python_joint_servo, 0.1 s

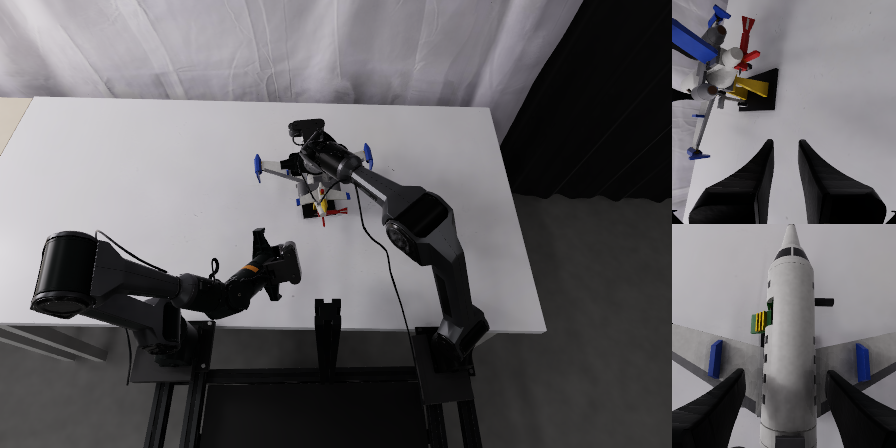R joints 36 121 -101 -20 52 42, 417 20 147, 50 9 -86, 18 -98 0, 69. L joints -82 76 -18 -87 -41 107, 186 82 116, 72 -33 -60, -68 -21 -70, 20. Camera -191 -29 918, 49 -1 -87, 2 -100 2
right.servo_j([0.633, 2.111, -1.771, -0.343, 0.899, 0.741])
right.gripper.move(0.069)
left.servo_j([-1.431, 1.334, -0.316, -1.519, -0.709, 1.868])
left.gripper.move(0.020)

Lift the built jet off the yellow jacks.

right.servo_j([0.626, 2.123, -1.754, -0.348, 0.880, 0.758])
right.gripper.move(0.070)
left.gripper.move(0.021)
